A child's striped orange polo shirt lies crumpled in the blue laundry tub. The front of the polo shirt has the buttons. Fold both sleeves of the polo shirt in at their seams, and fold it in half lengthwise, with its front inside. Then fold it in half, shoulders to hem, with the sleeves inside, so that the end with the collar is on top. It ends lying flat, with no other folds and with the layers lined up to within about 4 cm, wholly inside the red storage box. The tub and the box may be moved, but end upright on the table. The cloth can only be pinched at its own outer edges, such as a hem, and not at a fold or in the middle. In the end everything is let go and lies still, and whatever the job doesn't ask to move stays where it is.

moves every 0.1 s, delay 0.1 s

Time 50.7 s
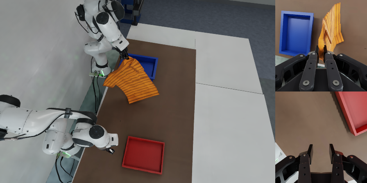C558 R449778312500600500578500438037e334681329 L482699447531594515495518402012e414673537

L475444556494481490490
L476444555494481489490
L476444554493481489490
L476445553493481489490
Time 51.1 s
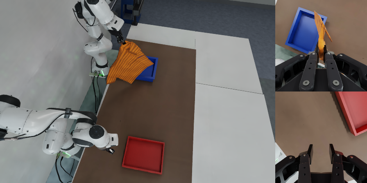C558 R449778312500600500578500438037e334681329 L477682465536592518520511403012e409674545

L481456550494486491490
L485467547496490492490
L490477543497493494490
L494488543499496496490
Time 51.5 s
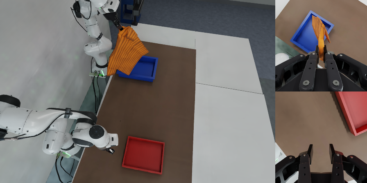C558 R449778312500600500578500438037e334681329 L473669479540590518536503407012e405675549

L497496545500499497490
L500501547501501497490
L500505538501504498490
L500508537502505498490
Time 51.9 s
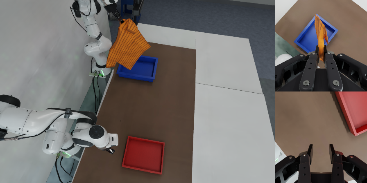C558 R449778312500600500578500438037e334681329 L475664493541589519544499410012e402677555

L500509534502506498490
L501509531502506498490
L500509527502506498490
L500508523502506498490
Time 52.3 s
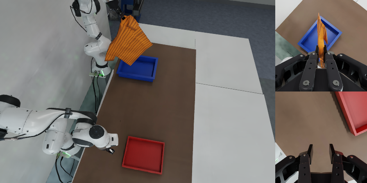C558 R449778312500600500578500438037e334681329 L476665503540589520545500411012e400679561

L499508517502506498490
L499507513502506497490
L499506511502506497490
L499506510501506497490
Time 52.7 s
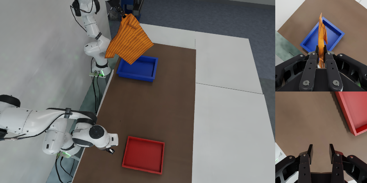C558 R449778312500600500578500438037e334681329 L477666508540590520545500411012e399680564

L499505510501506497490
L499505510501507497490
L499505509501507497490
L498505506501507497490
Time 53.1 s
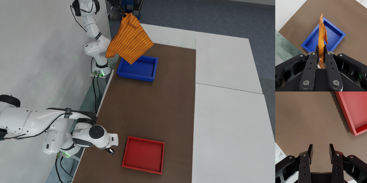C558 R449778312500600500578500438037e334681329 L478666511539590520545500411012e398681565

L498505503501506497490
L498504501501506497490
L498504500501506497490
L498504499501506497490
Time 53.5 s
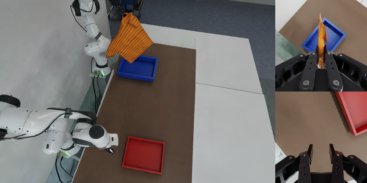C558 R449778312500600500578500438037e334681329 L478666513539590520545500411012e398682566

L498504499501506497490
L497504500501505497490
L496504501501504498490
L496503500501502498490
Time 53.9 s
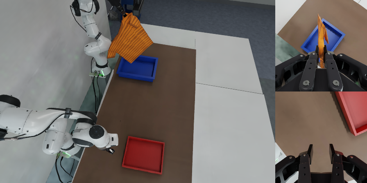C558 R449778312500600500578500438037e334681329 L478667512541589519542500409012e397682567

L497502500
hold
hold
L502499499
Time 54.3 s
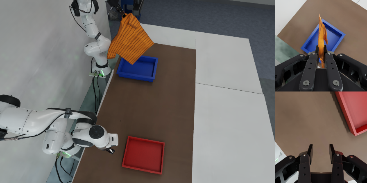C558 R449778312500600500578500438037e334681329 L477668513543588518540499408012e394684569

L502498499
L502498499
L502498499
L502498498
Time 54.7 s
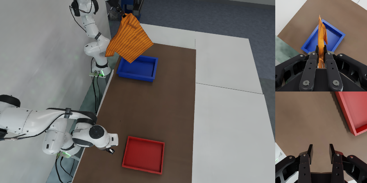C558 R449778312500600500578500438037e334681329 L477668513543588518540500408012e394684569

L502498498
L502498498
L502498498
L501498498
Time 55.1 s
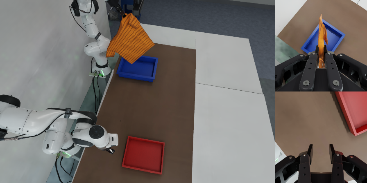C558 R449778312500600500578500438037e334681329 L477668513544588518540500408012e394684569

L501498498
L501498499
hold
hold
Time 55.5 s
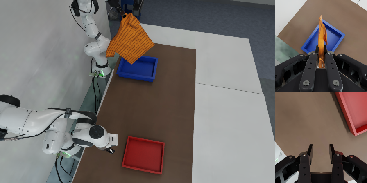C558 R449778312500600500578500438037e334681329 L477667512544588519540500408012e395684569

hold
hold
hold
L498501501
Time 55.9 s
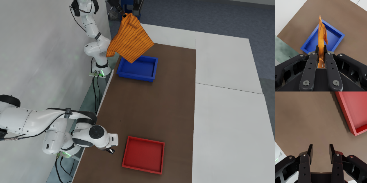C558 R449778312500600500578500438037e334681329 L478667512544588518540499408012e395683568

L498501501
L498501501
L498501501
L499501501
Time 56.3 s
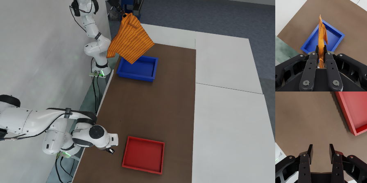C558 R449778312500600500578500438037e334681329 L477667512543588518540499408012e395683568

hold
hold
hold
hold
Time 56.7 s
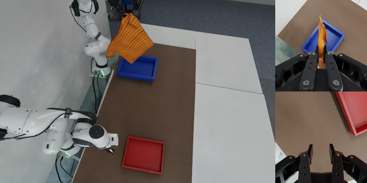C558 R449778312500600500578500438037e334681329 L477667513543588519540500408012e395683568

hold
hold
hold
hold
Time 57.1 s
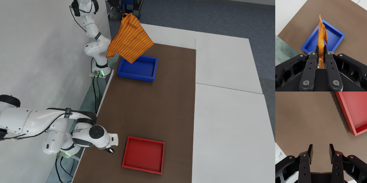C558 R449778312500600500578500438037e334681329 L477667513543588519540500408012e395683568

hold
hold
hold
hold
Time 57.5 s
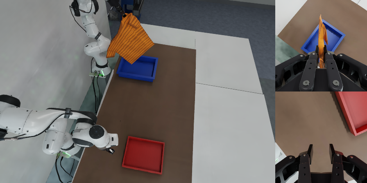C558 R449778312500600500578500438037e334681329 L477667513543588519540500408012e395683568

hold
hold
hold
hold
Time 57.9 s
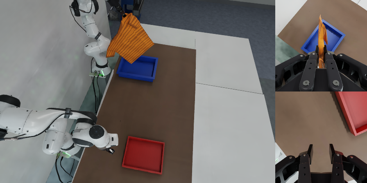C558 R449778312500600500578500438037e334681329 L477667513543588519540500408012e395683568

hold
hold
hold
hold
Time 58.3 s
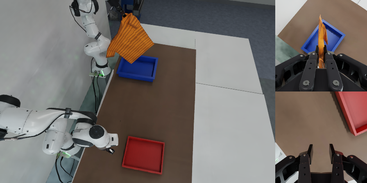C558 R449778312500600500578500438037e334681329 L477667513543588519540500408012e395683568

hold
hold
hold
hold
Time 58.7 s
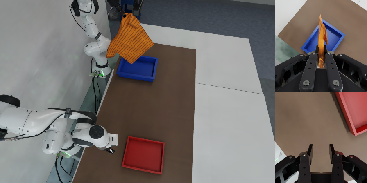C558 R449778312500600500578500438037e334681329 L477667513543588519540500408012e395683568

hold
hold
hold
hold
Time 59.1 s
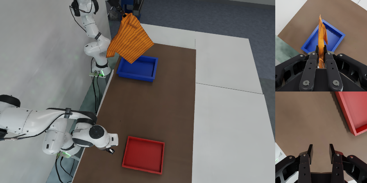C558 R449778312500600500578500438037e334681329 L477667513543588519540500408012e395683568

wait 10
L498506492
L498511485
L496525466
L494537448
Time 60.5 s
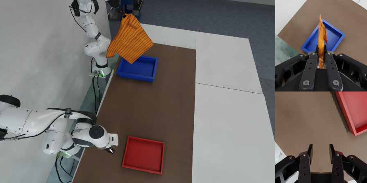C558 R449778312500600500578500438037e334681329 L477668511542589519541500409012e395683568

L496544432501503499490
L498547424501505498490
L502545420501507498490
L504544419500509498490
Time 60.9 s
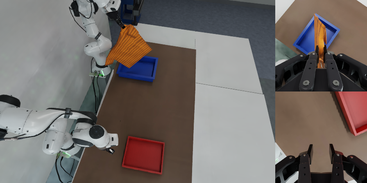C558 R449778312500600500578500438037e334681329 L476680493544588517538499407012e395682566

L505547423500509498490
L506552428499509498490
L506560434499508498490
L506566439499507499490
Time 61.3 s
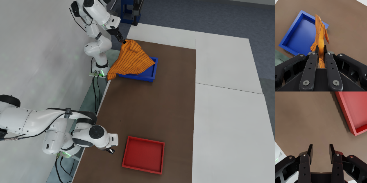C558 R449778312500600500578500438037e334681329 L478693471547587513529498404012e397679560

L505569442499507499490
L506570443500506499490
L513567445499505500490
L522563446498503501490
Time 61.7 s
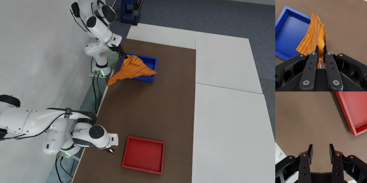C558 R449778312500600500578500438037e334681329 L480711456549587509523498403012e400678556

L537557448497500503490
L550553450496498505490
L559550452495496506490
L563548451495495507490
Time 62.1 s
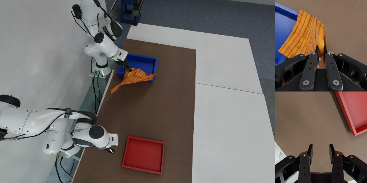C558 R449778312500600500578500438037e334681329 L489730439547588505521495402012e406674544

L563545449495495508490
L563544448495495508490
L562542451495495509490
L561541454496496511490
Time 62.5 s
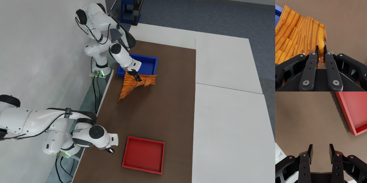C558 R449778312500600500578500438037e334681329 L507744427540592503528491404012e416674527

L560538459496496512490
L560536461496496512490
L560536463496495512490
L559536463496495513490
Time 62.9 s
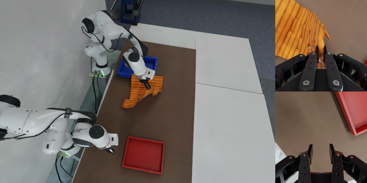C558 R449778312500600500578500438037e334681329 L522756417528596501536490407012e429679510

L559537464497495514490
L558538465497495514490
L556538466498496513490
L553539466498497513490
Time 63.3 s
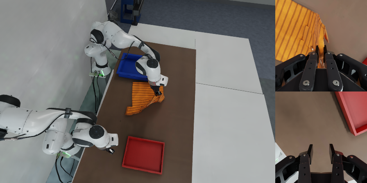C558 R449778312500600500578500438037e334681329 L538766409515599498544491410012e443689496

L540538467499500510490
L530537469499503508490
L515535471499506505490
L505532475499507503490
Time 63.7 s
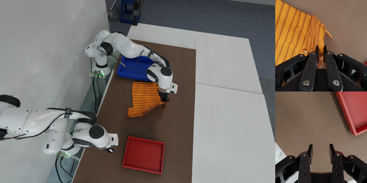C558 R449778312500600500578500438037e334681329 L549778402506600498546495411012e456705485

L497529479499508502490
L493527481499509502490
L488525482499509502490
L484524482500510501490
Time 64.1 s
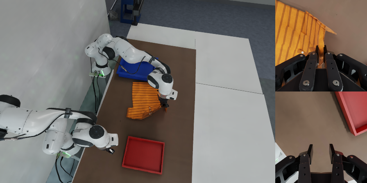C558 R449778312500600500578500438037e334681329 L548785397504600498541497409012e459712482

L479525482500510501490
L476525483501510501490
L474526485501510501490
L473526487502510501490
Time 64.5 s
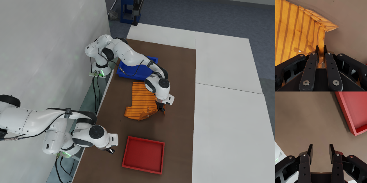C558 R449778312500600500578500438037e334681329 L540791390501600498533498406012e457713479

L475527487502510501490
L476528487502510501490
L480533485501510500490
L483538483501510499490
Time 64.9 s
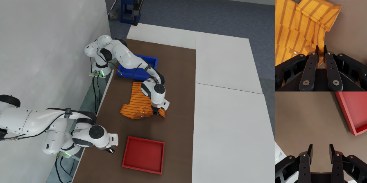C558 R449778312500600500578500438037e334681329 L531797385499600499525500403012e455714477

L489542482501508498490
L493544481501507498490
L499538484501505498490
L504530487501504498490
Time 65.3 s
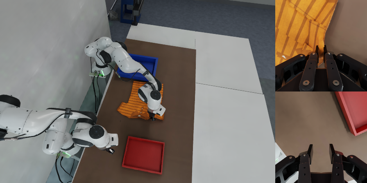C558 R449778312500600500578500438037e334681329 L525807380498600500519500402012e455717474

L508519491500503498490
L510511494500503498490
L509506497500502498490
L508504498500502498490
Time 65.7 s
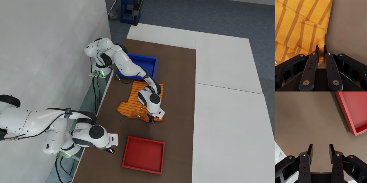C558 R449778312500600500578500438037e334681329 L525812378498600500518500402012e455721472

L507505499501502498490
L507506500501502498490
L506506499
L504505499
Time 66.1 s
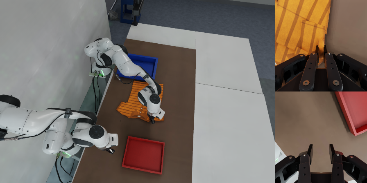C558 R449778312500600500578500438037e334681329 L526812377499600500518500402012e455722472

L502503499
hold
hold
hold
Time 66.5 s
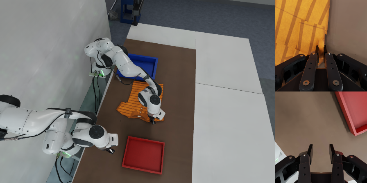C558 R449778312500600500578500438037e334681329 L527814377500600500517500401012e456724471

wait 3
L500499497499500499490
L500499493497501499490
L501498481494501496490
L502498472492501495490
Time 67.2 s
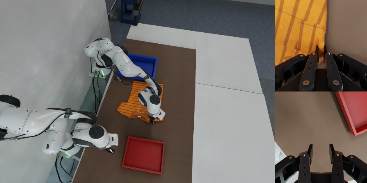C558 R449778312500600500578500438037e334681329 L528813375501600498516498401012e456724471

L502499466490501493490
L501501465490501493490
L501502469492501493490
L500502474493501494490
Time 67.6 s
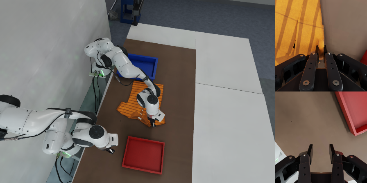C558 R449778312500600500578500438037e334681329 L528812366507599488514487402012e455725470

L501501478494500495490
L502501481495499496490
L502501484496499497490
L502501485496499497490
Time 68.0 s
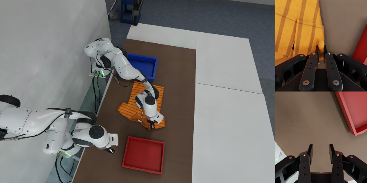C558 R449778312500600500578500438037e334681329 L528812360511598482511481402012e454726469

L502500487497499497490
L502500487497499497490
L502500487497499497490
L502500486497499497490
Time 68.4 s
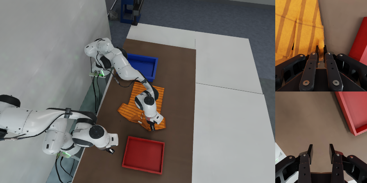C558 R449778312500600500578500438037e334681329 L529812357512597479510478403012e454727469

L502501489498498498490
L501502492498498498490
L501502494499498499524
L501501495499498499524
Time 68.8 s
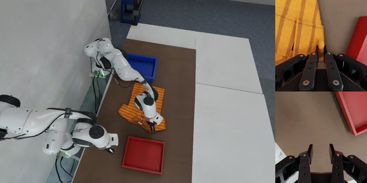C558 R449778312500600500578500438037e334681329 L529812355514597478509476403012e454728468

L501501496499498499524
L501501496499498499513
L500501497
L500502498
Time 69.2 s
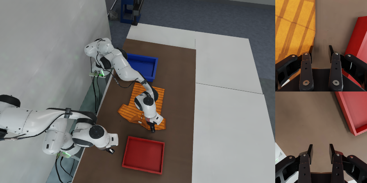C558 R449778312500600500578500438037e334681329 L529812354514596477510475404036e454728468

L501502499
L502501501
L503500501
L502499501
